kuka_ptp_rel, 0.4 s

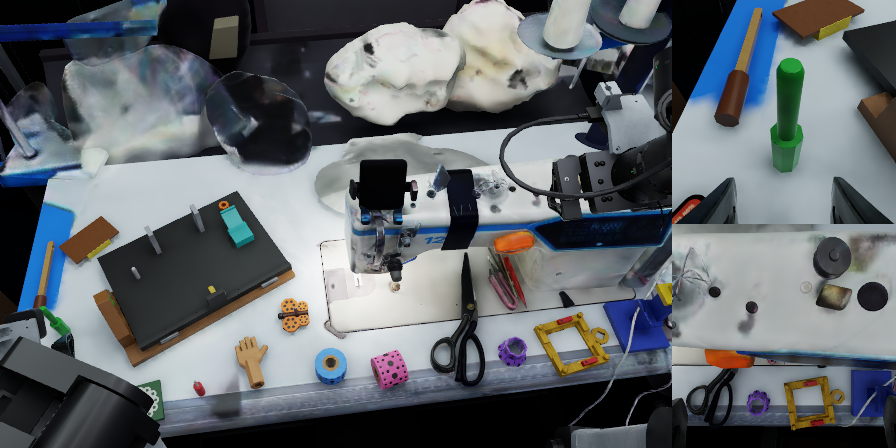R joints -12 78 98 -84 -6 -12, 276 -254 301, 45 0 -89, 1 -100 0, 98. L joints 62 105 42 18 46 35, 289 492 43, 86 9 -50, 12 -99 2, 46. Camera -95 109 820, 58 -7 -81, -13 -99 0

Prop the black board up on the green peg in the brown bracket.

L: PTP_REL {A1 -3.11, A2 3.20, A3 0.10, A4 5.98, A5 -3.07, A6 -4.07}
L: GRIP(45.0)
